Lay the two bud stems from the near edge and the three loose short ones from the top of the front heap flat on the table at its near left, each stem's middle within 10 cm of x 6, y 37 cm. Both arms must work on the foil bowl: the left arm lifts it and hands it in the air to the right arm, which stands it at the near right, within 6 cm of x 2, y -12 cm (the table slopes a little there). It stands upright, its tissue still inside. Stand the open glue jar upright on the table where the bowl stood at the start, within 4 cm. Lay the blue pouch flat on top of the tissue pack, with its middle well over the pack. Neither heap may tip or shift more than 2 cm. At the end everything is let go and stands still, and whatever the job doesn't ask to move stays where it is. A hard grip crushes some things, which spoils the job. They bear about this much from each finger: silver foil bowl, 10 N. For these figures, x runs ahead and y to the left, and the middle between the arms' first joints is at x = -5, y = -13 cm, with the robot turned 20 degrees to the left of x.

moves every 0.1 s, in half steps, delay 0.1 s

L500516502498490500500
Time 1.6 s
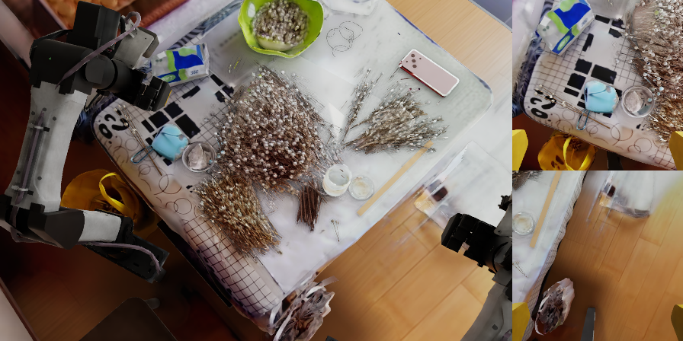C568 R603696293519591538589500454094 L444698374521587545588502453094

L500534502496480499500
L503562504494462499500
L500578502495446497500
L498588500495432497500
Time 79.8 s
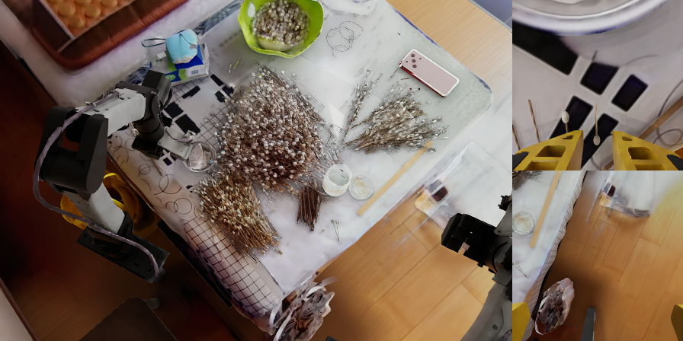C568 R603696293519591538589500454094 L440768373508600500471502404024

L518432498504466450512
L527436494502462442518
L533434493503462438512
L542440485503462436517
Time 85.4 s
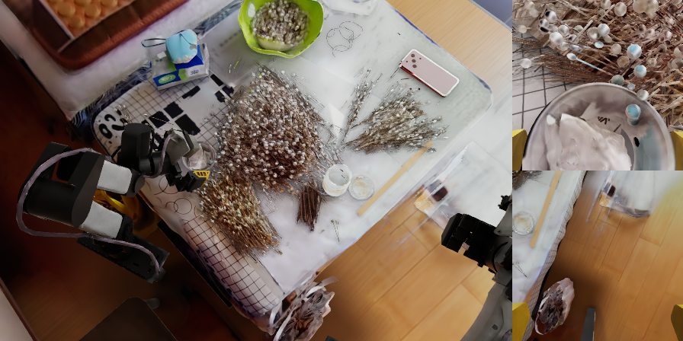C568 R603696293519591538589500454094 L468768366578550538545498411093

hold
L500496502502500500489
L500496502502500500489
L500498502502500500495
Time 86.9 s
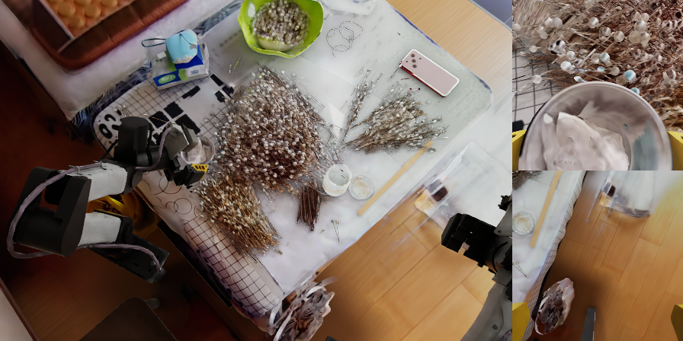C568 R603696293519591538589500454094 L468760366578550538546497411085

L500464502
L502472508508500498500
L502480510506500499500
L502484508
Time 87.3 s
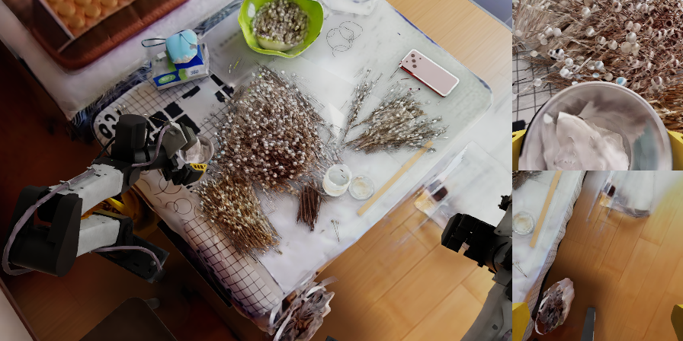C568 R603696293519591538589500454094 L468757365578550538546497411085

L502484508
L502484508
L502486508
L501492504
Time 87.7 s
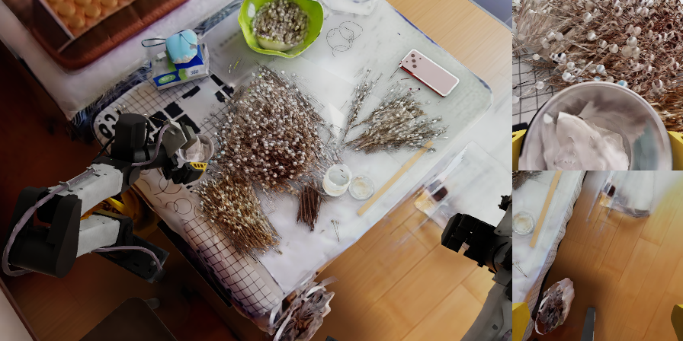C568 R603696293519591538589500454094 L468756366578549539546498411085

hold
hold
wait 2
R481506506498496502500 L508484490500502500500
R464512512495492505500 L516470480500506500500
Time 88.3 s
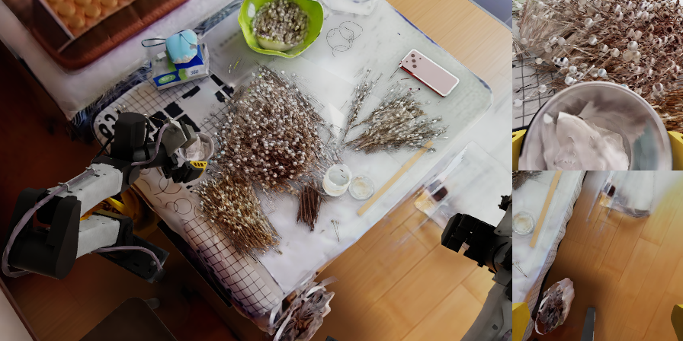C568 R603696293519591538589500455094 L468756366578550538546497411085

R426524526490484510488 L533450462504510499500
R398536531485478515488 L545442450504512497500
R375548538480476521484 L559452432500512498500
R366552542476476523489 L566464423498510498500
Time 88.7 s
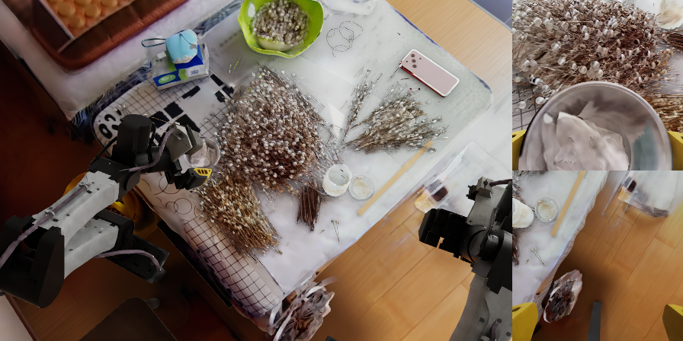C568 R584700300505594535596505472075 L478746354582548530533501406085

R360558545474476524485 L568482416494506499500
R358558546474476524490 L565492419492502502500
R356556544474476524485 L563504421491498504500
R354554545477476525489 L562506424493496504500
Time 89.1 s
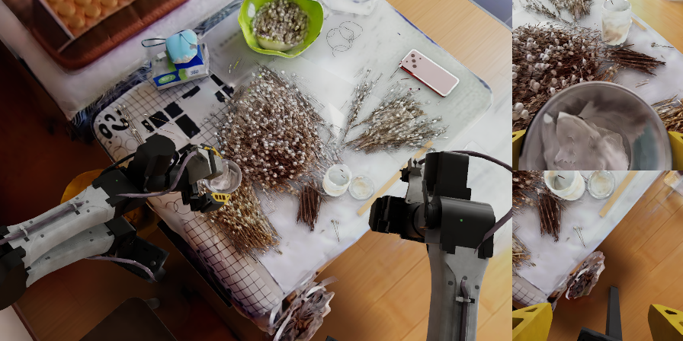C568 R561710309490598519599513490055 L491742335586548518520501402085

R353548549479476527485 L558502437494492501500
R350538554481474528490 L553502448495490503500
R348532556483474528485 L542502467496488503500
R346534555481472528489 L532498479498488500500
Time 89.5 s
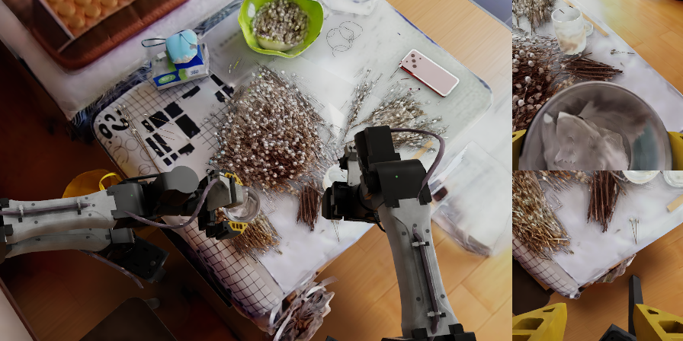C568 R537719318476597504597524504035 L500743323585550513515500401085

R362530545485474526489 L520498496498488498500
R379526537485478524493 L511496506498488498500
R415520522490486519495 L506500509498490498500
R439518513495492513500 L505500505498494498500
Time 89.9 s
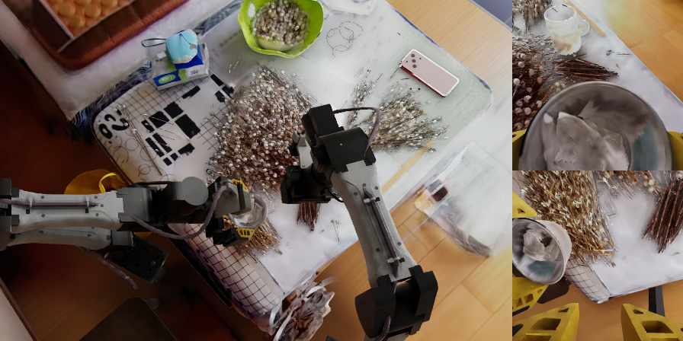C568 R521725324468595494594532513026 L501743323585550516518500402085

R460520504498496509500 L505500503
R468522503499498506500 L505500503
R479524496495500505500 L504500501
R488522490492500502500
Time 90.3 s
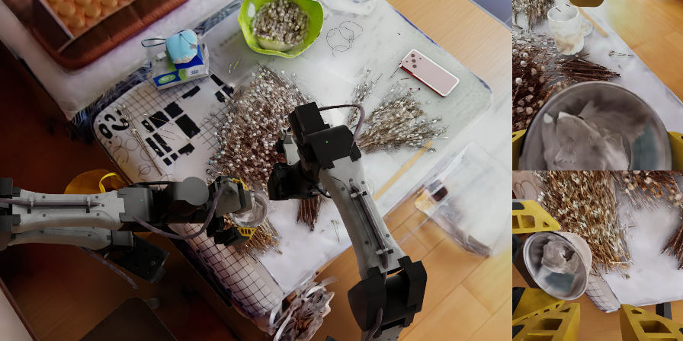C568 R517727325465594495592535515025 L502743323585550517520499402085

R490514492492500502500
R491512494494500501500
R491512494
R491512494494500501500
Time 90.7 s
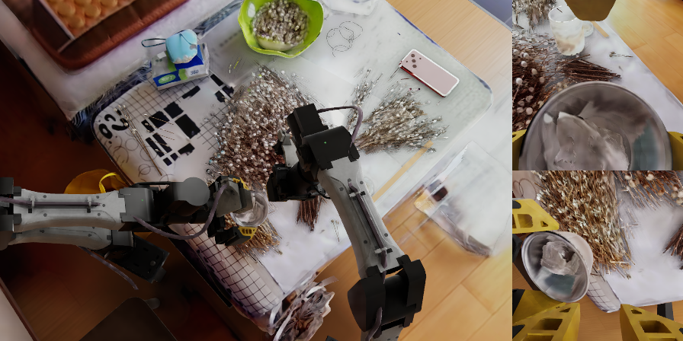C568 R516727325465594494592535515025 L502743323585550517520499402085

R493512495
R495510497
R498506498
hold
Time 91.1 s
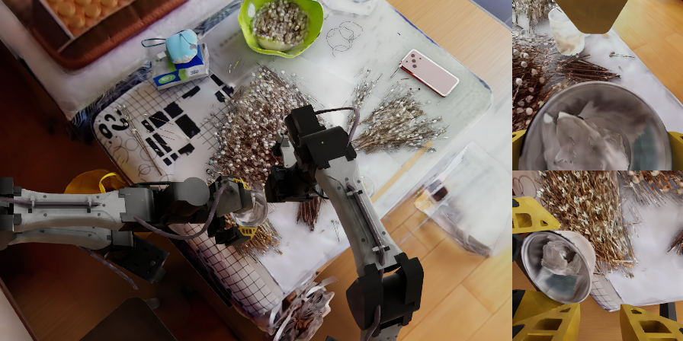C568 R515728324465593492592536514025 L502743323585550517520499402085

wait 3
R493508497
R485516495
R480522492
R478520490
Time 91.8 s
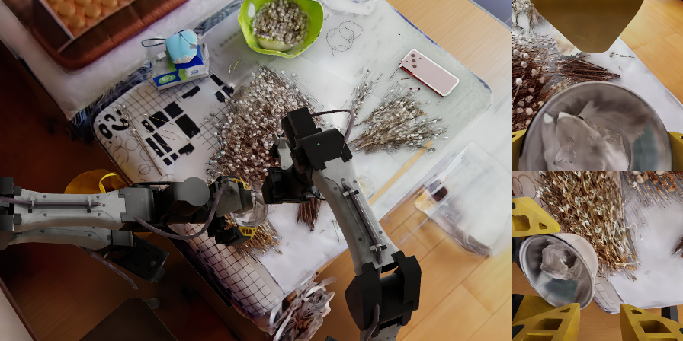C568 R512732324464593492592536515025 L502743323585550517520499402085

R482520492
R486518493
R491518494
R491516496
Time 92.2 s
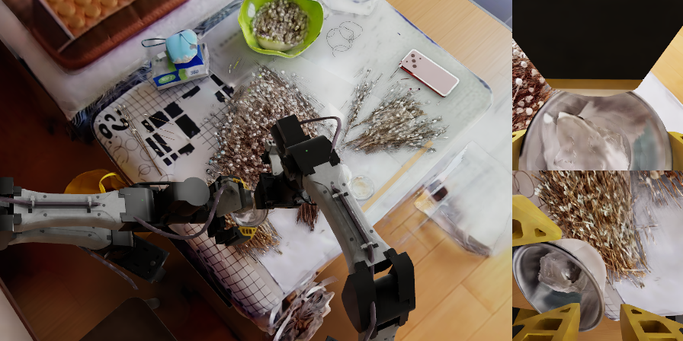C568 R509737323465593491592536514025 L502743323585550517520499402085

R493516497
R493516497
R498508498
hold
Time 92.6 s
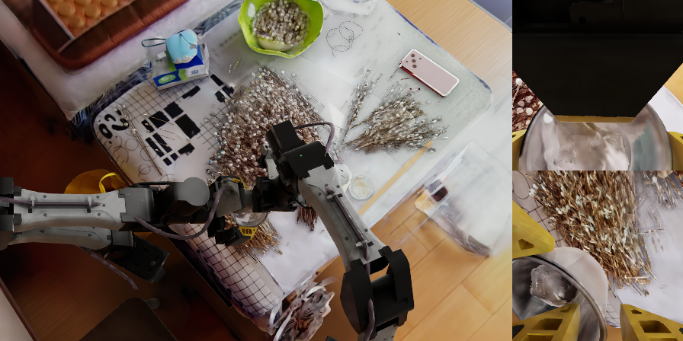C568 R508740322464593491592537514025 L502743323585550517520499402085

R502494500
R502494502
R502494502
R502492502
R502492502
R502494502
R502494502
R502494502
R500494502
R500494502
R500494500
R500494500502500502482
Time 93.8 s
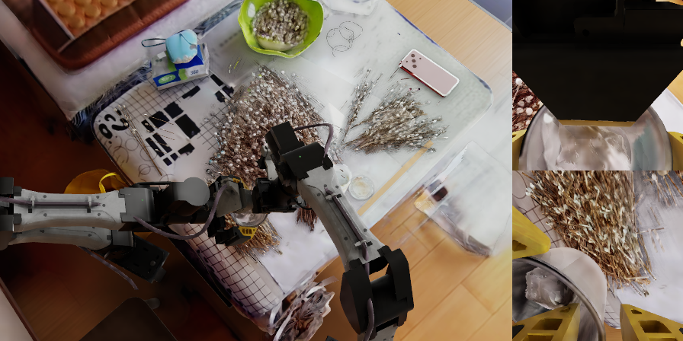C568 R508741322465593491592536514025 L502743323585550517520499402085

R500494500502500502482
R500496500500500502493
R498496498
R498496498
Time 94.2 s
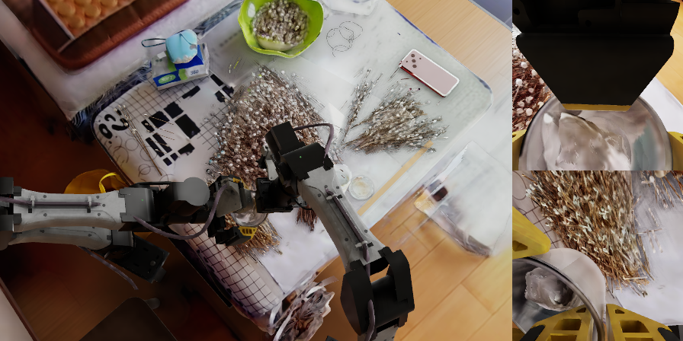C568 R509740323465593492592535514007 L502742323585550517520499402085

R498496498
R498496498
R498496498
R498496498
R498496498
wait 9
L498502500500500502509
L498502500500500502509
L498502500500500500505
R509512504500500492500
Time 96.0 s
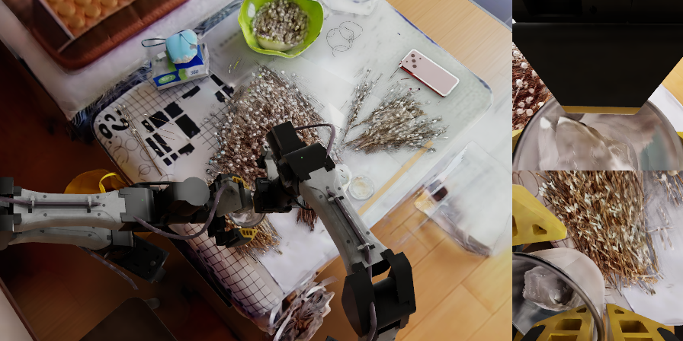C568 R507738322461592492590540514006 L502742323585550517520499402092

R511516506500500490500
R511516506502500489500
R510516508502500491500 L481494498
R508514507501500494500 L464484495
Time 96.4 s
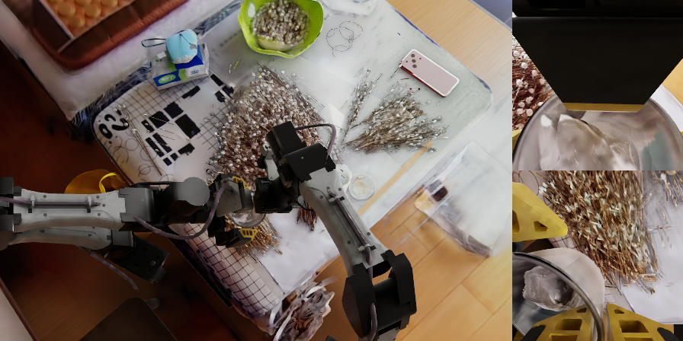C568 R508738322463593492592538514006 L500742323584551517520499402092

R503512505 L447470491
R501510504 L441462490
R498510502 L445462491
R498508502 L451460492
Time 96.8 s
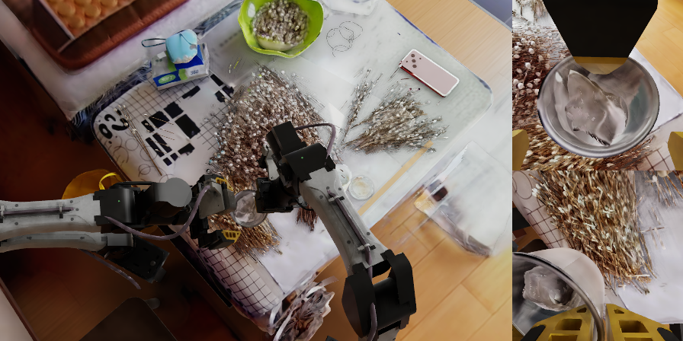C568 R508739322464593492592536514006 L489739321584552517520499402092

R498504502 L475464497503498493500
L492472500503498493500
L500488502
L500492502
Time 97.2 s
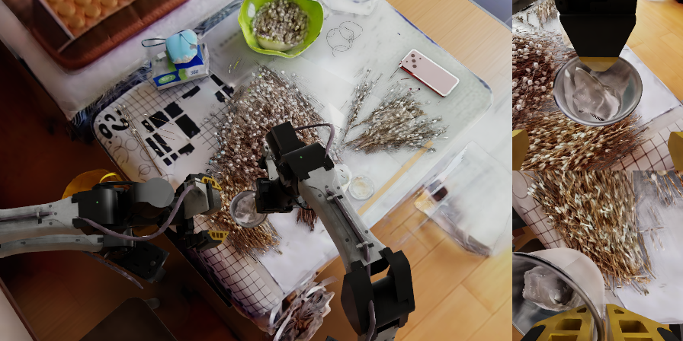C568 R508740322465593492592536514006 L487735320585549517520499402092

L500492502
L500492502
L500492502
L500494502
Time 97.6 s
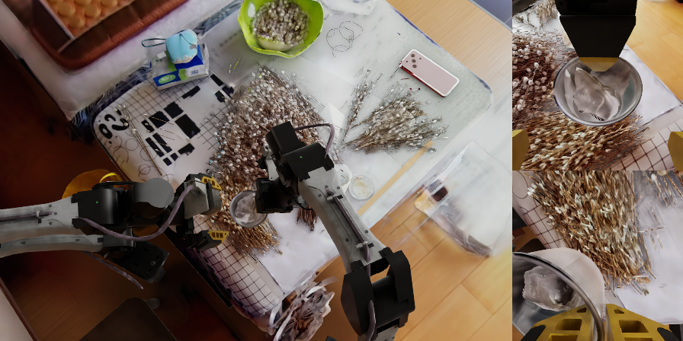C568 R508740322465593492592536514006 L487734321586549517520499402092

hold
hold
hold
R497504486500506500500
R494510471500512500500
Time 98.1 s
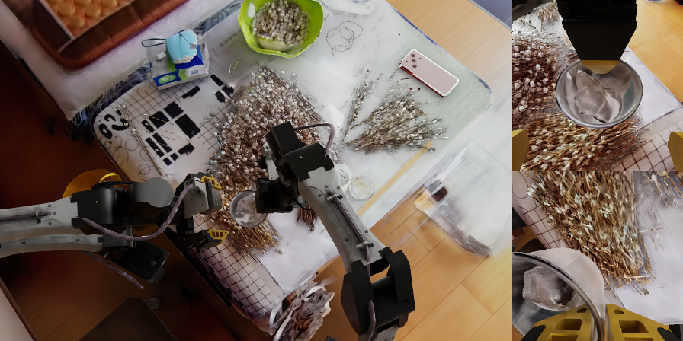C568 R508740323464593493592537514006 L487734321586548518520500402092

R496524433498524498500
R496522403496532499500
R496518382496544499500
R497524376495552497500
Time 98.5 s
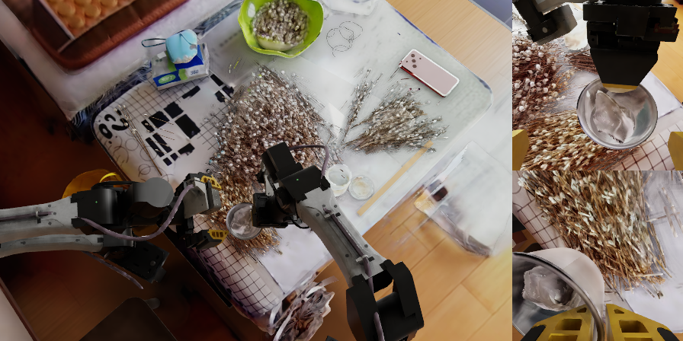C568 R505746312462592499592538506006 L487734321586548518520500402093

R501546377493554495500 L507494515499498504500
R507564386491552494500 L515490532498496509500
R517574413491540494500 L532482563493492518500
R521576436492530491500 L542482583491492524500
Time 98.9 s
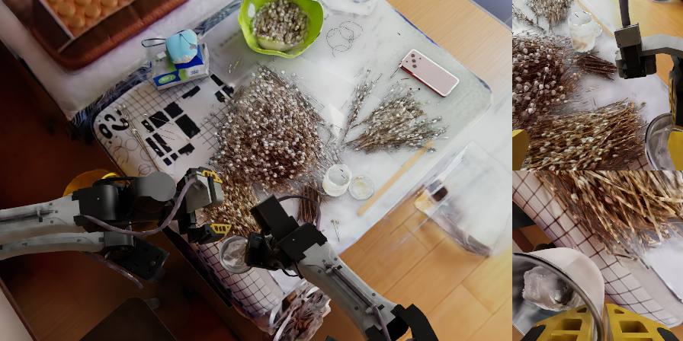C568 R503755294461592504591539488006 L489732327582552523527500404093

R523560463494520493500 L566478592488492529500
R521544471496514493500 L583480593484492532500
R519534482499510494500 L613494560485490534500
R517536482499508494500 L629516528485486536500
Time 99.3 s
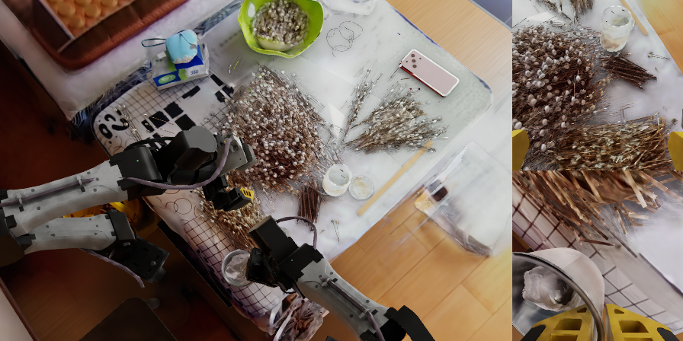C568 R504762290462592506591539482006 L502729342567570523534498406093

R517530484497506495500 L636526496487480533500
R517524482494504493500 L635536482488474531500
R517518482494504493500 L627550490491472526500
R515516485496504493500 L621560501492472522500
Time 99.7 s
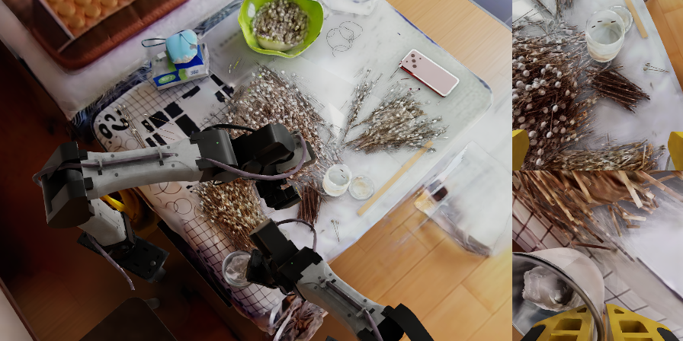C568 R504764290462592507590539482006 L528734338550584521540500408093

R515516485496504493500 L594572521495476515500
R515516485497504495500 L574580532497484507500
R514512487497504495500 L543568528501490504500
R509506494 L530554524500494502500
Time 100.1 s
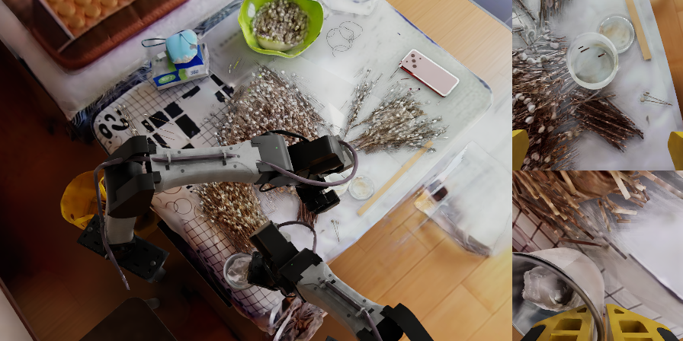C568 R505765289464593505591536480006 L539744341545586523545500411093

L521542520
L518538517
L511534514
L504528511
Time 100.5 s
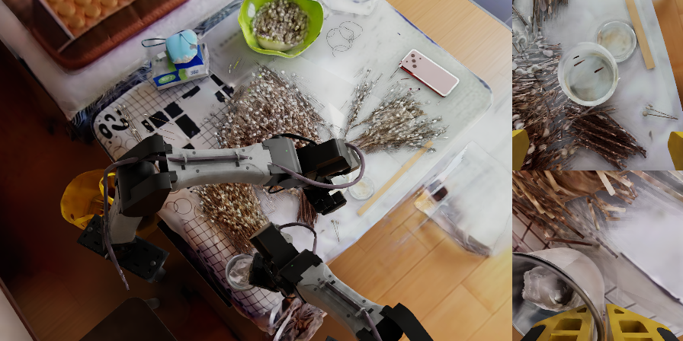C568 R506766289465593506591536479006 L542747341545586523546500411093

L502522512
L502520512
L502520512
L502520512
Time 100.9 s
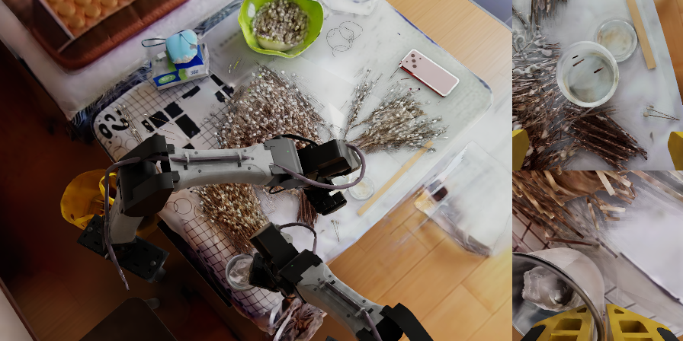C568 R506766289465593506591536479006 L542748341545586523546500411093

L500518510
L498512509
L499506506
L499502504
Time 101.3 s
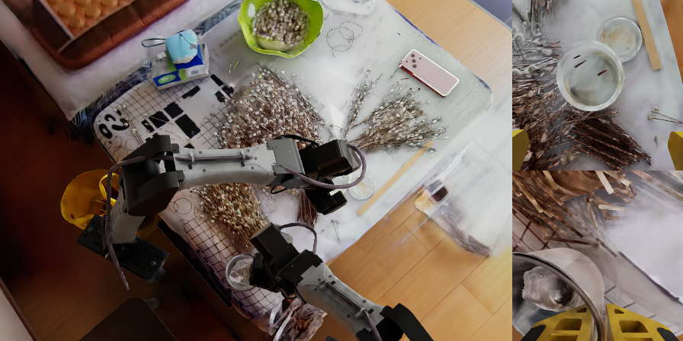C568 R506766288465593506591536479006 L542749343544587524547501412093

hold
hold
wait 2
R500500500500500500520 L507516505
R500500500500500500520 L517528511
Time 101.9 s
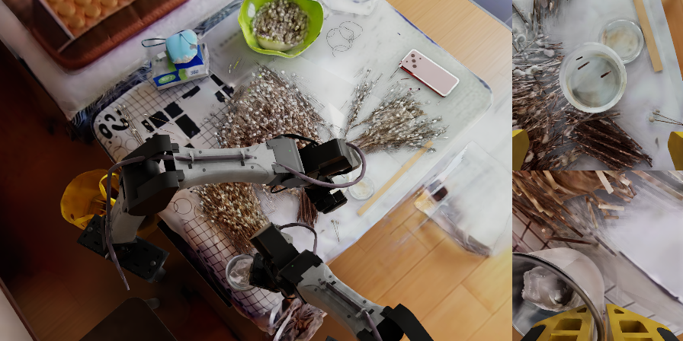C568 R506766288465593506591536479015 L543750343544586524547500412093

R500500500500500500510 L524542515
L528544519
R495470507505500505500 L531538520
R493442516510500508500 L533536520
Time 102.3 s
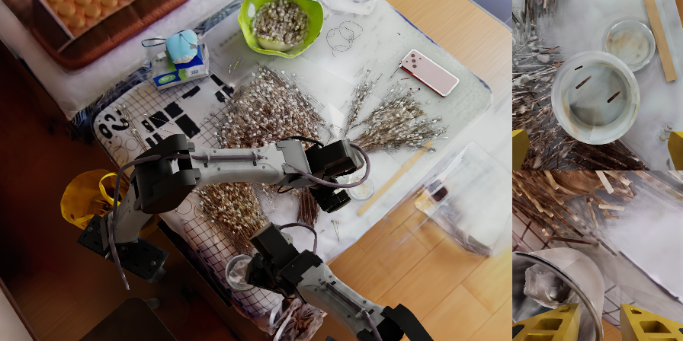C568 R506765288465594505591535479025 L547758346543587525549501413093

R510438508505500505500 L528528515
R525448501500500500500 L522522510
R542440497 L520518506
R551426502505498505500 L522514508
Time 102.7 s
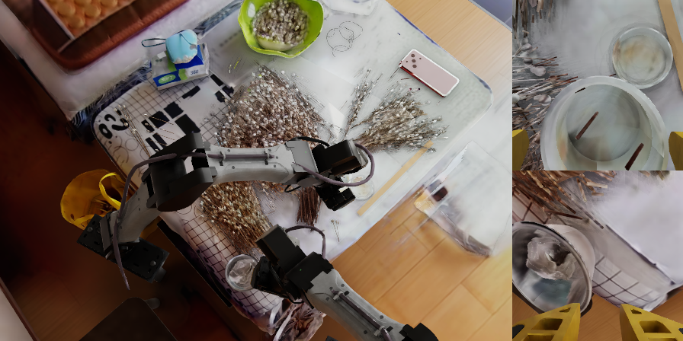C568 R514757283469595502592531477025 L550764349542587525549501413093

R552412505510498508500 L517508503
R550408506510494510500 L510502500
R552410503510494510500 L507496496
R552412503510492510500 L509494496
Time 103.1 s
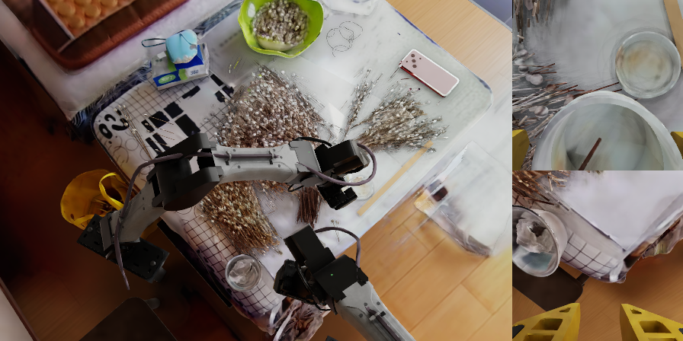C568 R526745280469595503592531475025 L551766350542587525549501413093

R550414504510492510500 L507494496
R548416504510490510500 L507494496
R536428507510490508500 L505498495
R525440511512490508500 L503498495
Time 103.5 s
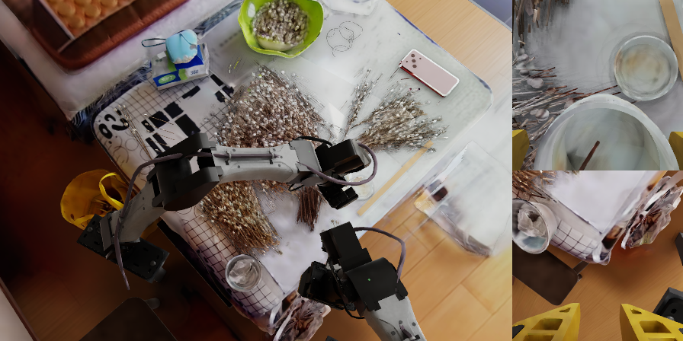C568 R535735277468595503591532474025 L552765350543587525548502412093

R509460514512490508500
R499474516510492508500
R495480513508494507500
R495482513505496505500
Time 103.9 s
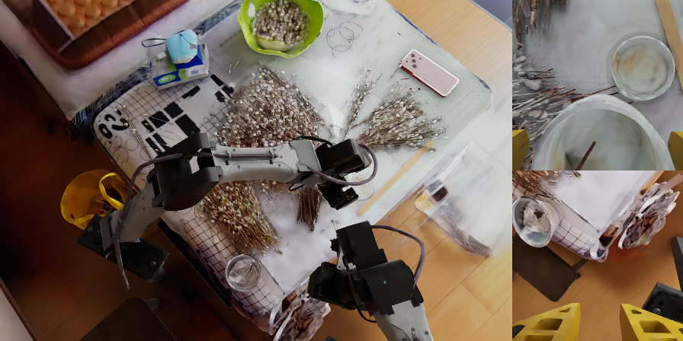C568 R537732277467594504592533478025 L552765350543587525547501412093

R495482513505498505500
R495482515505498505500
R494488511503498505500
R495494507
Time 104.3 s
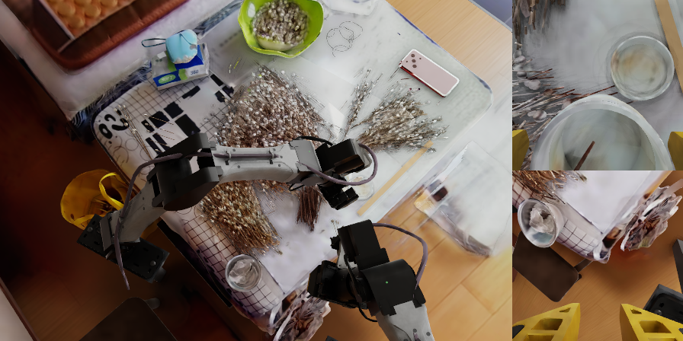C568 R536730279465593506591536480025 L552765350543587524547501412093

R497500505
R499500504
hold
hold
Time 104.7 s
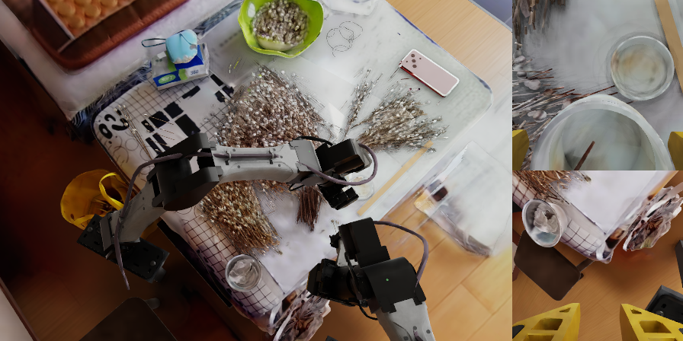C568 R536730279464593506591536480025 L552765350543587524547501412093

L500500500500500500461
L500500500500498500461
L500500500500498500482
L500502500500500500493
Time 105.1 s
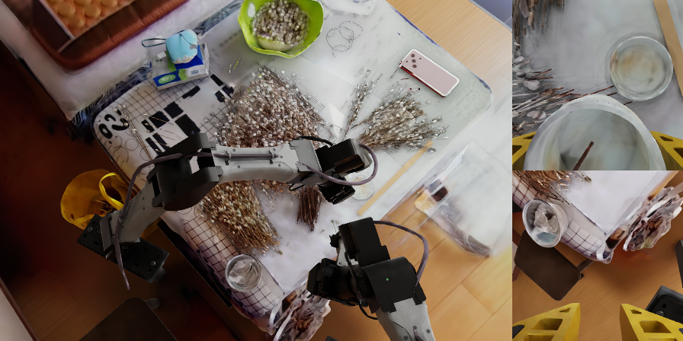C568 R536730279464593506591536480025 L552765350544587524547501412062

L500502500500500500493
L500502500500500500493
L502470502502500498490
L507438503501500496490
L504422501502500498490
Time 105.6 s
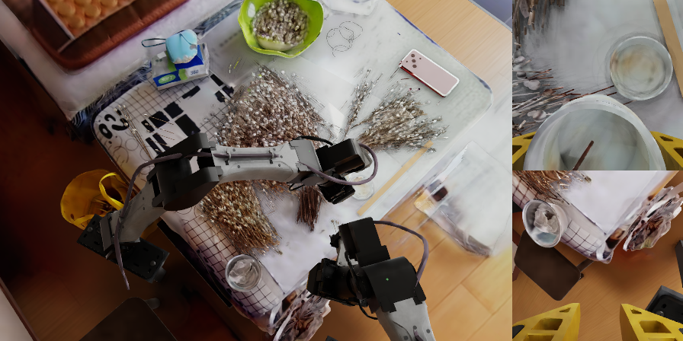C568 R536730279464593506591536480025 L552763350542587524547501412062

L502416502502500498490
L500408500
L502398500501500494490
L506414501502500491490
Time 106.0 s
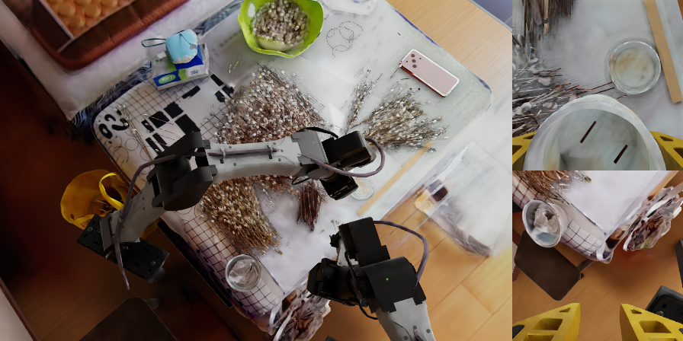C568 R536730279464593506591536480025 L551755349539589523547502412062

L506434501504500489490
L498456500502500491490
L496462499501500494490
L496462499501500494490
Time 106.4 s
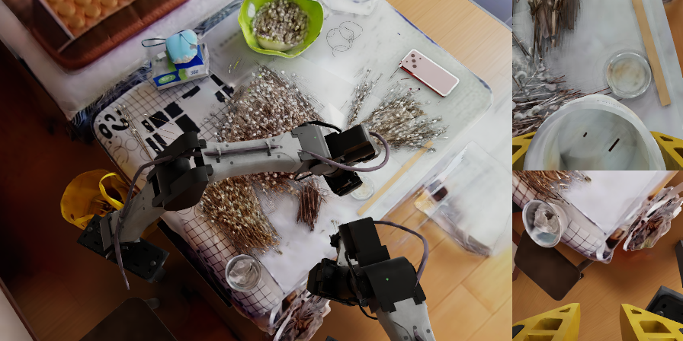C568 R536730279464593506591536480025 L553751350541588523547501412062

L496462499503500493490
L496462499503500493490
L496468499
L496482499
L496500499
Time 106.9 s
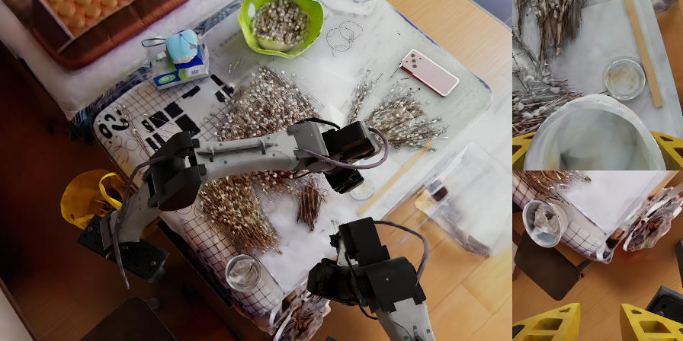C568 R536730279464593506591536480025 L553745350545586525547500412062

L496512499
L496514499
L496514499
L496514499
L498512498
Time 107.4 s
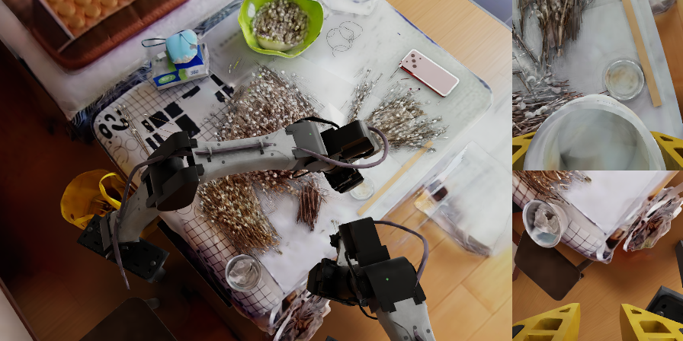C568 R536730279464593506591536480025 L553746350544586524547501412062

L500508500
L500506500
L500506500
L500506500
L488486502
L478468503
L449438511500496500490
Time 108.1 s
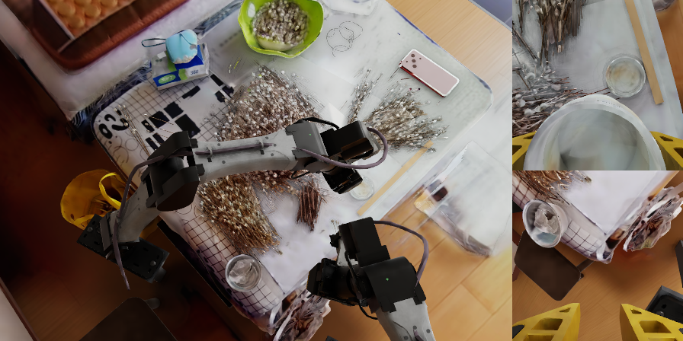C568 R536730279464593506591536480025 L551747349542588524547501412062

L428408517501496496490
L393404526502494491490
L372420531504496489490
L357454530503498493490
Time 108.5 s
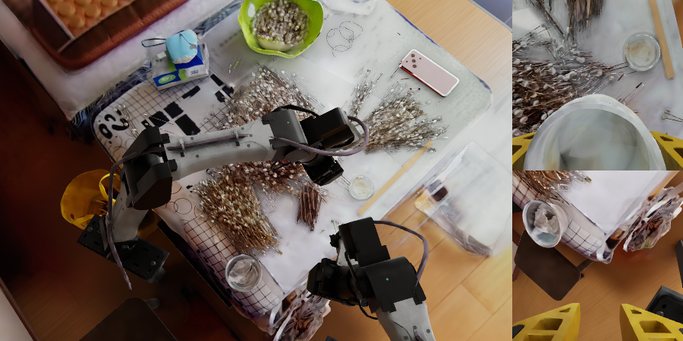C568 R536730279464593506591536480025 L530735354540588526552501415062

L357476528503500495490
L358488526501500496490
L358490524
L360486525503502495490
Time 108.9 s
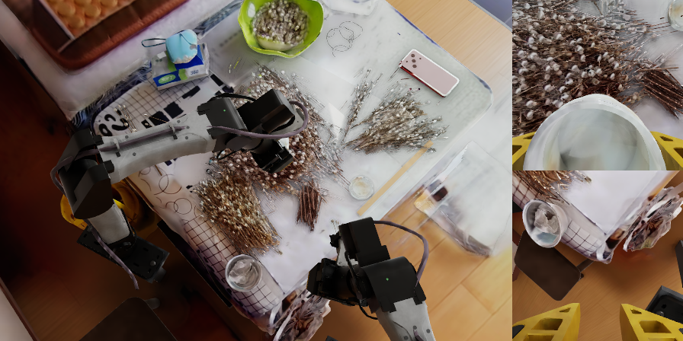C568 R536730279464593506591536480025 L502734359539588527556501417062

L362486523503504495490
L365494520503506495490
L367506518502508498490
L396530510502510498490
